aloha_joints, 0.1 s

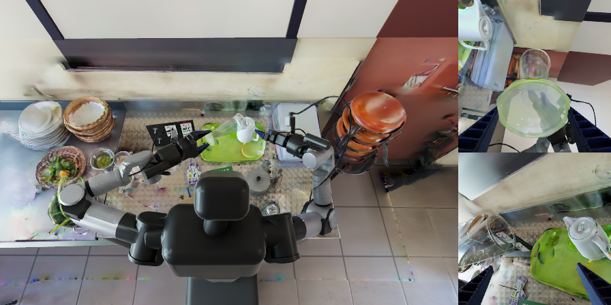R joints -26 -49 -22 -117 -85 75 -68, 467 -211 333, 69 63 -35, 36 -72 -59, 99. L joints -48 88 -39 -136 31 11 -63, 411 34 363, 61 -78 -17, 17 -9 98, 79. Camera -162 -31 1309, 47 -2 -88, -1 -100 2
[-0.833, 1.529, -0.688, -2.379, 0.537, 0.192, -1.097, 0.77, -0.461, -0.850, -0.392, -2.040, -1.486, 1.303, -1.191, 0.96]

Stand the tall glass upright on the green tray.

[-0.595, 1.343, -0.542, -2.253, 0.347, 0.032, -1.041, 0.58, -0.583, -0.850, -0.337, -1.910, -1.576, 1.335, -1.127, 0.96]
